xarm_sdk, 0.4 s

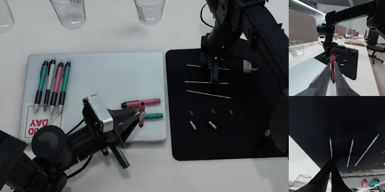R 486 -126 15, 2 20 -98, -99 14 0, 2. L 323 29 108, 50 -87 3, -87 -50 7, 9. Camera -3 4 849, 44 1 -90, -1 -100 -2
right.set_servo_cartesian([485.6, -125.9, 15.5, 179.7, 11.8, -98.4])
right.set_gripper_position(19)
left.set_servo_cartesian([322.7, 29.1, 107.7, 64.4, -85.9, 55.6])
left.set_gripper_position(90)

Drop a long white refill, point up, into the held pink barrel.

right.set_servo_cartesian([471.4, -118.3, 63.2, 188.0, 14.0, -83.9])
right.set_gripper_position(0)
left.set_servo_cartesian([322.7, 28.9, 107.4, 64.8, -85.9, 55.1])
left.set_gripper_position(0)
